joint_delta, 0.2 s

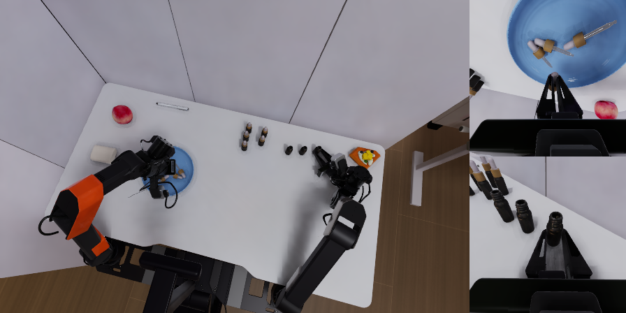R joints -18 140 -70 -52 60 -18, 539 -352 26, 71 67 -20, 69 -73 1, 22. L joints -28 107 -81 43 6 140, 333 177 74, 29 -6 -95, -23 96 -13, 5. Camera 131 -117 1021, 30 7 -95, 23 -97 0

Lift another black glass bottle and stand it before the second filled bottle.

R494457487570505492478 L469444560417494329495
